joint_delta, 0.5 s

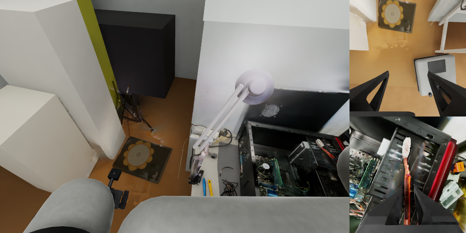R joints 7 59 19 -68 15 24 -49, 400 -639 181, 47 1 -88, 16 -98 7, 26. L joints 40 42 11 -120 18 50 -12, 297 317 37, 33 -6 -94, -17 -99 1, 89. Torso joints 682. Base. Camera 65 62 790, 70 0 -72, 0 -100 1

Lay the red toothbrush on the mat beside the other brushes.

R497499497501497499499474 B500500500
